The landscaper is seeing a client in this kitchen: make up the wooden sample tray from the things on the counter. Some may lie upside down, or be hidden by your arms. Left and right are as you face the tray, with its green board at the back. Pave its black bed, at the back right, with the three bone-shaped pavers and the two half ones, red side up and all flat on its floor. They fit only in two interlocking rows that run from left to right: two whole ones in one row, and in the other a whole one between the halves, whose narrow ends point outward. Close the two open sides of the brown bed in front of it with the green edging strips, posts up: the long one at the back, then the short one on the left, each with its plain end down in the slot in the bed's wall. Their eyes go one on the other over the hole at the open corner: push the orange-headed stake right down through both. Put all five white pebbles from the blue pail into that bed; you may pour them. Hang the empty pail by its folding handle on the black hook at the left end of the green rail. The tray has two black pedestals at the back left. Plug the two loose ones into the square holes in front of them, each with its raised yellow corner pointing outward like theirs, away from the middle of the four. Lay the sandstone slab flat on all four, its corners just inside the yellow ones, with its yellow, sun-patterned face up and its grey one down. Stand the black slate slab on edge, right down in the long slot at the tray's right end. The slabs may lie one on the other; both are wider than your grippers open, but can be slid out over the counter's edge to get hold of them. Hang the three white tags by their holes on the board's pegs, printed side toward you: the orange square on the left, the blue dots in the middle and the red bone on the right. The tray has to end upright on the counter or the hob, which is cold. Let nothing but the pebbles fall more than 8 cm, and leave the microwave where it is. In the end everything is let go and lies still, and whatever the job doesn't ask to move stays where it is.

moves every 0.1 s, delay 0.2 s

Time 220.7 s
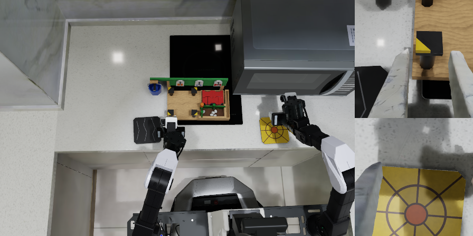C574 R604821352495583555600502506073 L497817344500541591600503499030

R498527499497500499500
R498511500
R498501502
R498499502
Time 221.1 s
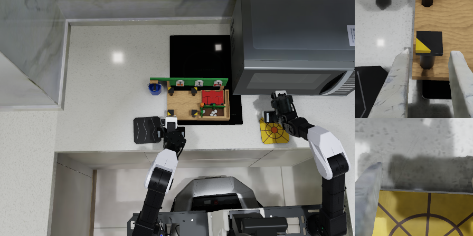C574 R603832353498587550600500505073 L497817344500541591600503499030

R498499502
R498499502
R498500501
hold
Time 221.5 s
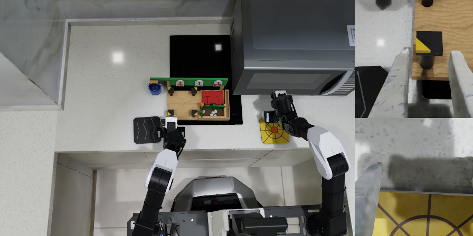C574 R603832353497586551600500505073 L497817344500541591600503499030

hold
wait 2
R500503500
R500506500
R500506500
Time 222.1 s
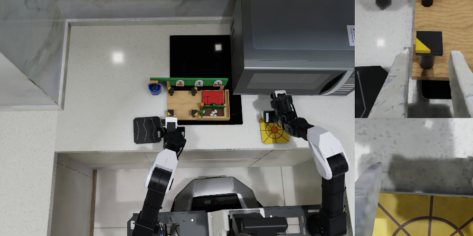C574 R603832354497586551600500506073 L497817344500541591600503499030

R500507499
R500508499
R500507499
R500508499
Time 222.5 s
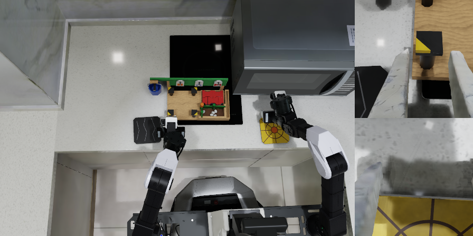C574 R603834354497586552600500506073 L497817344500541591600503499030

R500509500
R500508499
R501506499
R500500500500500500500
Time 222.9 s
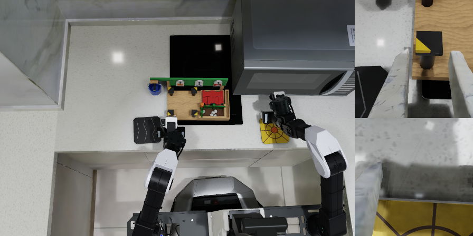C574 R602835354497585553600501506073 L497817344500541591600503499030

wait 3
R499500491499497499500
R497500483497493499500
R492500478497486499500
R488500478499481500500
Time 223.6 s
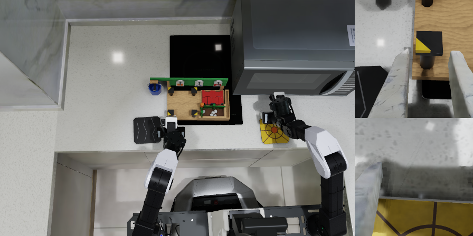C574 R602835352495586552600500509073 L497817344500541591600503499030

R487500478500480500500
R489500477499480500500
R491500476499480500500
R493500476499480499500
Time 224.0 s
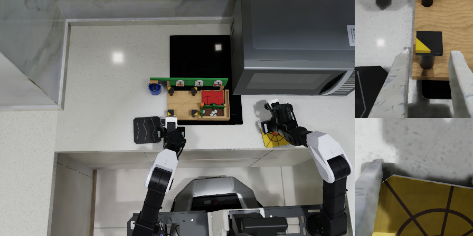C574 R597835344481586548593500537073 L497817344500541591600503499030

R494500476499481499500
R496500477499482500500
R496495489499489500500
R497489501
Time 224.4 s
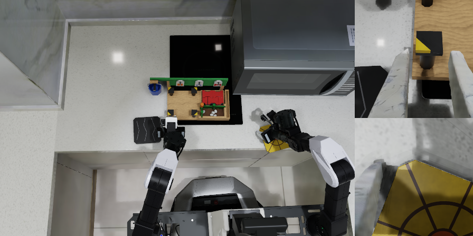C574 R594835335469586540578499562073 L497817344500541591600503499030

R498481503
R499476501
R500482500
R500491499
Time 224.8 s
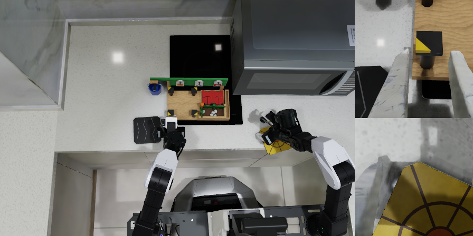C574 R593831335468587539577500564073 L497817344500541591600503499030

R501498497
R501501497
R501501497
R501501496
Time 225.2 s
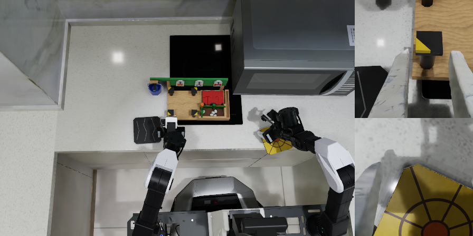C574 R593827336467586540577499564073 L497817344500541591600503499030

hold
hold
hold
hold
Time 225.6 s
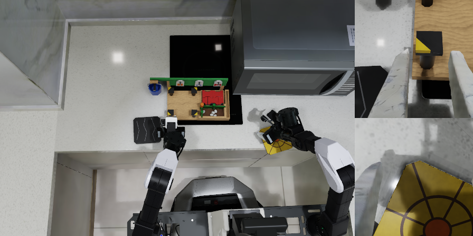C574 R593828335468586539577500564073 L497817344500541591600503499030

hold
R500503503495504496460
R501505505489508493460
R498507507487509492460
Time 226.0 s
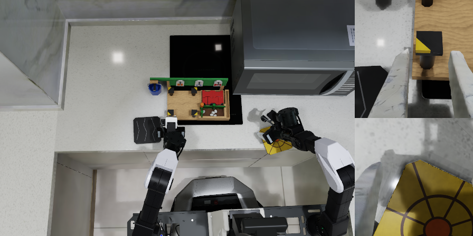C574 R593828335471588537578500563060 L497817344500541591600503499030

R499510506486509491460
R498511506485510491472
R498512507485510492490
R498516506489506494500
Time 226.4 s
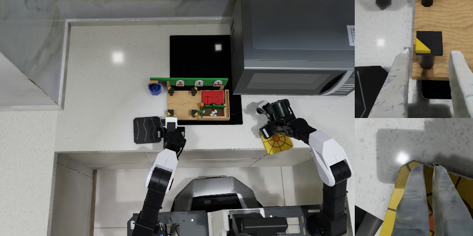C574 R593829337486596523586500551000 L497817344500541591600503499030

R500520503493504496500
R500519498496502498500
R500516495
R497508492
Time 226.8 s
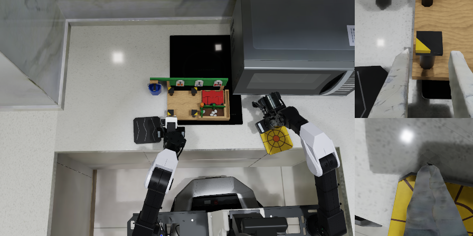C574 R593834338493599513589500545000 L497817344500541591600503499030

R495503490
R494500487
R494500487
R495500487
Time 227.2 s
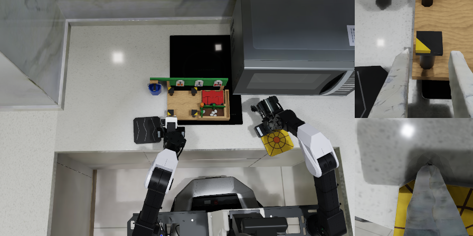C574 R592836334494599512589500545000 L497817344500541591600503499030

R495500487
R494494494
R493489502
R496481504
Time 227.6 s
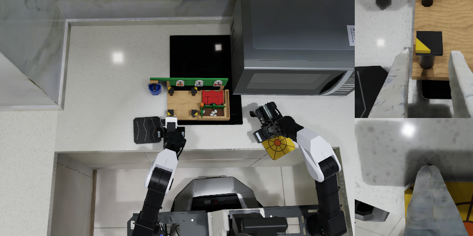C574 R591835329494599513589500546000 L497817344500541591600503499030

R498476503
R499483502
R499491503
R500498500
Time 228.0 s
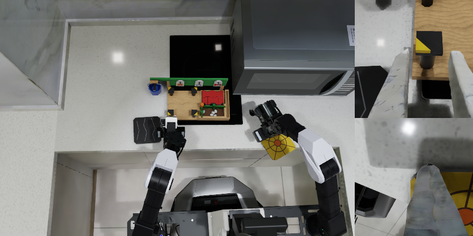C574 R589829330494599513589500546000 L497817344500541591600503499030

hold
hold
R505500495499491503538
R509499491498482507538
R516498487501471514527
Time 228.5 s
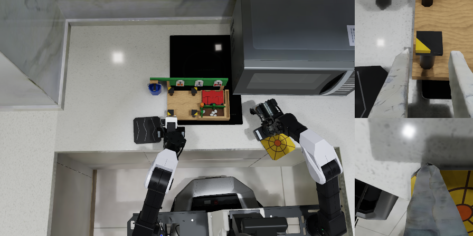C574 R589828328492599511586501552010 L497817344500541591600503499030

R523495488505464519508
R528494485512463521500
R528493485519463524500
R529494483526466523500
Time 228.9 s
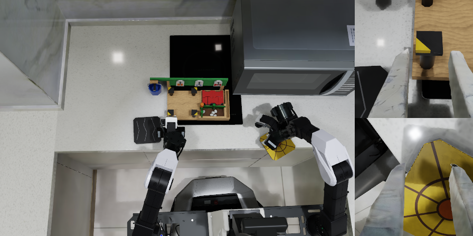C574 R595829321464593502544515589037 L497817344500541591600503499030

R529494485530470522500
R528495484535474519500
R528497485539478517500
R527498483543481514500
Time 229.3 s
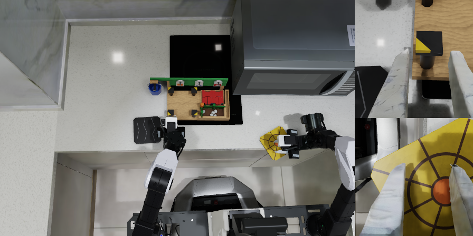C574 R604827314433573508491481598037 L497817344500541591600503499030

R527498484545485512500
R525500485543490508500
R524504486540495506500
R517515491528498504500
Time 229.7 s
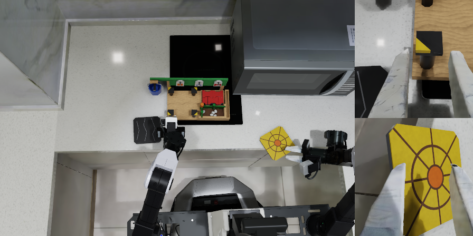C574 R613825307415547525476424561037 L497817344500541591600503499030

R512527497516501502500
R506532501507500501500
R502533501
R501521501
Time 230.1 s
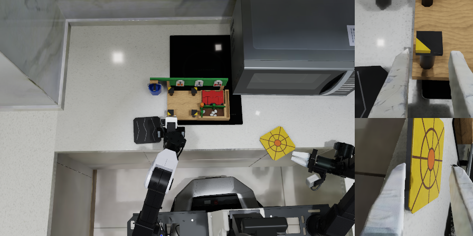C574 R618831305412534535478409534037 L497817344500541591600503499030

R501510500
R501503502
R501500502
R501499502
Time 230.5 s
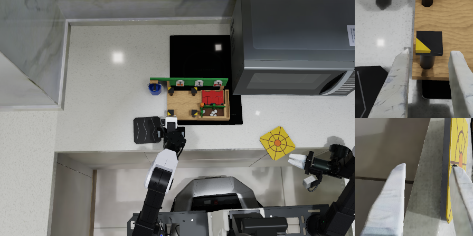C574 R617837305412534533479409537037 L497817344500541591600503499030

R502499503
R501500502
hold
hold
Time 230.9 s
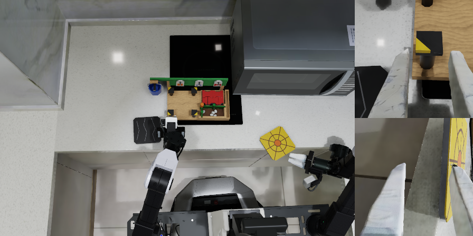C574 R618836306412534534479409535037 L497817344500541591600503499030

hold
hold
R494499503
R488499507
R483499506501500499500
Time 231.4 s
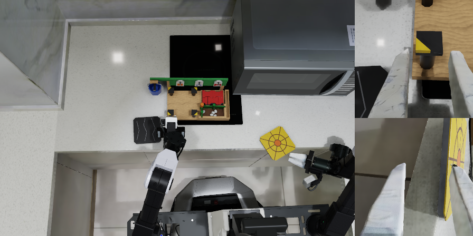C574 R618836307413533536480409535037 L497817344500541591600503499030

R480500505
R480500504
R481501504
R487501501
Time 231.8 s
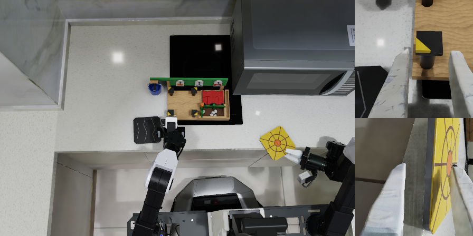C574 R612835311413533538480408534037 L497817344500541591600503499030

R494502498
R498502498
R499501499
R499501499
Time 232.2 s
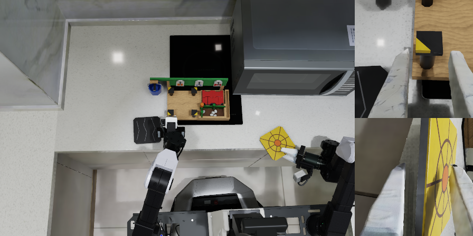C574 R609835311413533537480408534037 L497817344500541591600503499030

R499501499
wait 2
R499497499499500501463
R498494500499500501463
R498488502500500500478
R498485504500501499485
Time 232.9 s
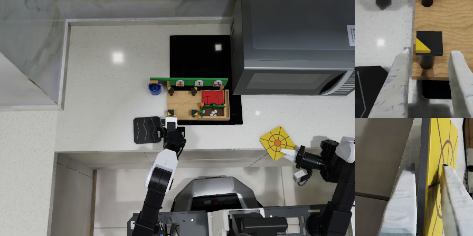C574 R609834311413532536481408534015 L497817344500541591600503499030

R498482504499501500486
R498481503499500500488
R498485502499500500490
R499489502499500500492
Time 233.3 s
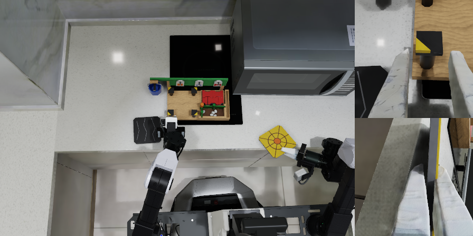C574 R608828312413532537481408534009 L497817344500541591600503499030

R500495501498500500494
R500497500499500500494
R500499499500500500494
hold
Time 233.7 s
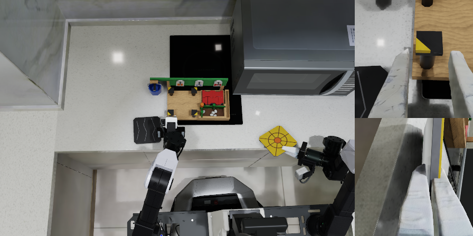C574 R608826313413533537480408535007 L497817344500541591600503499030

hold
hold
R498487501500500499494 L491496497496499502530
R496475502 L482492493492499504530
R477467508501500493494 L470484492487498504516
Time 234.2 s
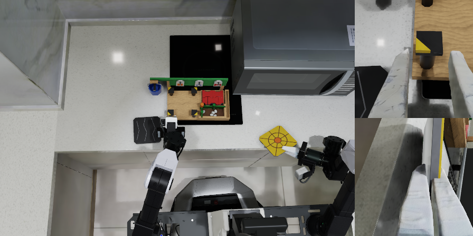C574 R607825312413534537480409537007 L496819342499545589600505499043

R461465515502500487494 L462479494485496504500
R445464515506498487494 L456479495483495503500
R440465516507500488494 L456481495481495502500
R438469516508501491494 L451486500480495499500
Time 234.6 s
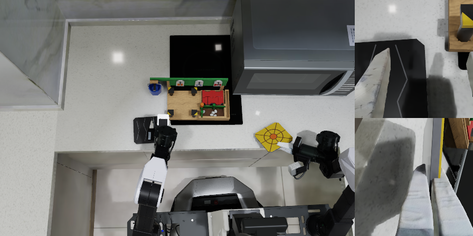C574 R596816318421547540468414540007 L483815337493565576599511500059

R437472517509502493494 L449491505479495497500
R437478517510504497494 L448501513481493495500
R436482517509505500494 L452512519481494494500
R436488516509505502494 L462515518485495494500
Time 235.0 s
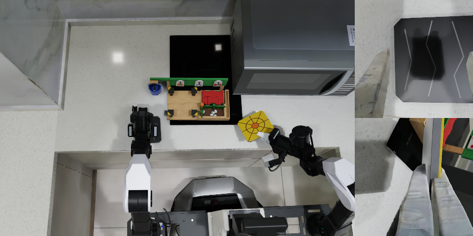C574 R574806325431551551462414534007 L465813337493585553600507503059

R435491517510506504494 L470511516490496494500
R434497515509507507494 L484504509495498497500
R432502513509506509494 L493499506
R433509513508506510494 L499498501
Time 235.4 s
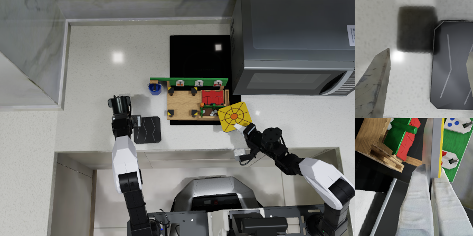C574 R551801332436540566471408527007 L453818342497593537600500507059

R434514514507507510494 L499497501
R436517516506507511494 L500498501
R438519517505507512494 L500498501
R450520517504505509494
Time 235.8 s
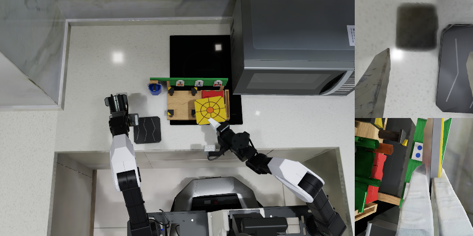C574 R527802337440523576488403520007 L452818342497593537600500508059

R461522516502502506494
R474523519500502503494
R481524521
R485522521
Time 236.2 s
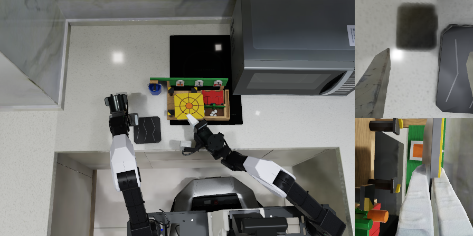C574 R510806343441513580500401516007 L452818342497593537600500508059

R487520521
R494514515
R500510508
R502505503
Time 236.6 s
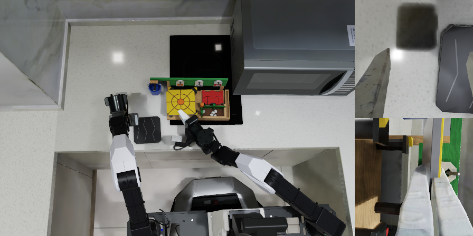C574 R504811349442513580500401517007 L452818342497593537600500508059

R501499502
R501498502
R501498502
R501498502
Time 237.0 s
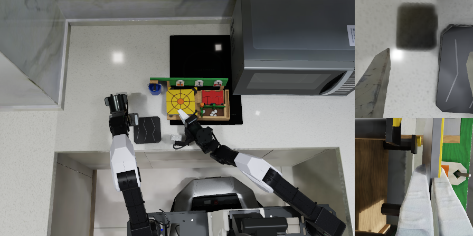C574 R504813349442514580500401517007 L452818342497593537600500508059

R501498501
hold
hold
hold
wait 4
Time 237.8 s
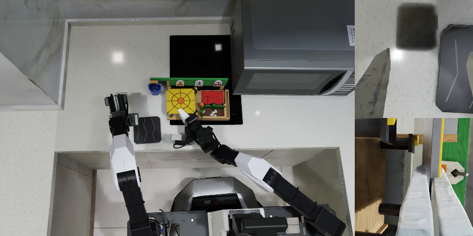C574 R504812350442514580500401517007 L452818342497593537600500508059

hold
R502501504
R505502507499502500494
R507503509499503499494
R507502509499503499494
R504501506
R502501503
